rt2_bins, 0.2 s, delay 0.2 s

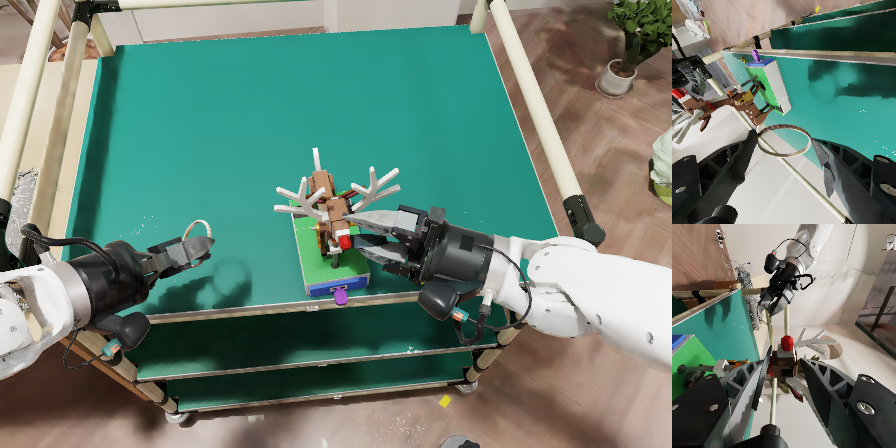R 498 -43 188, 38 93 0, 4 -2 100, 43. L 521 163 139, 58 -64 -51, 21 72 -66, 64. Camera 179 6 746, 51 -5 -86, -9 -100 1

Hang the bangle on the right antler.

0 128 128 128 128 128 128 126 125 115 141 101 124 128 185
